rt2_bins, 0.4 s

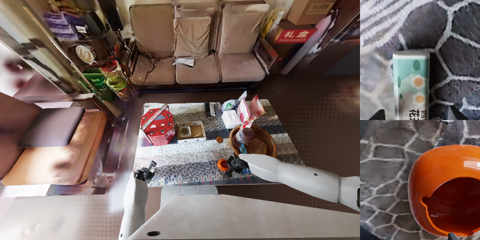R 292 -296 100, 1 -1 -100, 72 70 0, 36. L 255 310 25, 14 -10 -98, -55 -83 1, 42. Base. Camera 158 59 997, 52 1 -86, -1 -100 -2

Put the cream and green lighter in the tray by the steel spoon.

0 128 128 128 128 128 128 148 127 129 122 129 129 127 134 128 128 128
